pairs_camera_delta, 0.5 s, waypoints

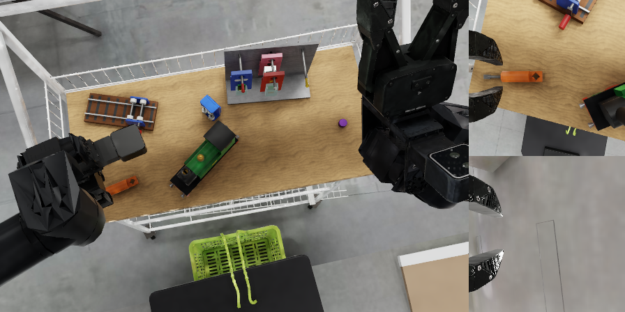R 161 -188 375, -12 -76 -64, 96 -26 12, 49. L -263 66 893, 0 24 97, 39 89 -22, 36. Camera 979, 0 -23 -97

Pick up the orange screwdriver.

R: position x=+0 y=+0 z=+0 rotation rx=+0.1 ry=+0.1 rz=+0.0 grip=-1 | L: position x=-1 y=+7 z=+29 rotation rx=-0.1 ry=+0.1 rz=-0.1
